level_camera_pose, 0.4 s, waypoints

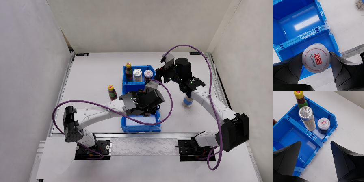R 117 707 534, -58 40 71, 78 1 63, 74. L 41 742 351, 26 74 62, 93 -1 -37, 62. Camera 950, -2 86 51, 100 3 0
R529677383442540571578501563074 L510686338526574562593499463062

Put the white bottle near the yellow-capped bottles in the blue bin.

R541685375452555568583503556074 L515681340528568567593497464022
